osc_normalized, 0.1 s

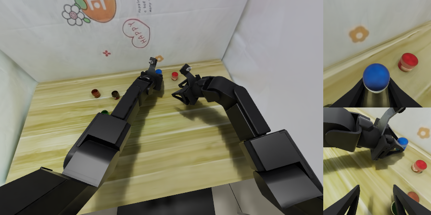R 571 -42 113, 42 67 -61, 85 -53 -1, 53. L 710 43 48, 81 -35 -47, -39 -92 2, 34. Base. Camera 219 24 590, 49 0 -87, 0 -100 0

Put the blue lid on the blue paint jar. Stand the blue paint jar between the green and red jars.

[-0.002, -0.016, -0.010, 0.004, 0.005, -0.020, -0.09, 0.001, 0.016, -0.043, 0.007, 0.006, 0.006, 0.55, 0.000, 0.000, 0.000]
